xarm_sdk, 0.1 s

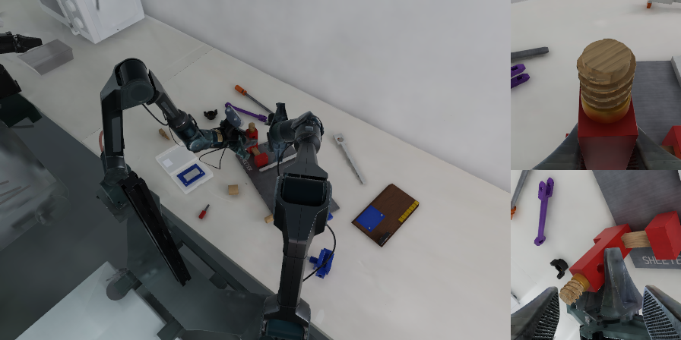R 379 64 148, 16 66 -74, -64 -50 -58, 59. L 383 141 65, 82 -28 -50, -32 -95 1, 24. Camera -153 -356 907, 44 39 -81, 67 -75 0
right.set_servo_cartesian([378.7, 64.0, 147.6, -141.6, 19.7, -36.7])
right.set_gripper_position(504)
left.set_servo_cartesian([383.3, 140.8, 65.3, 179.3, -59.9, -17.8])
left.set_gripper_position(204)

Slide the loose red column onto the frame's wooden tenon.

right.set_servo_cartesian([378.6, 63.9, 147.7, -141.6, 19.8, -36.7])
right.set_gripper_position(510)
left.set_servo_cartesian([382.4, 139.0, 64.4, 178.7, -60.1, -18.5])
left.set_gripper_position(0)
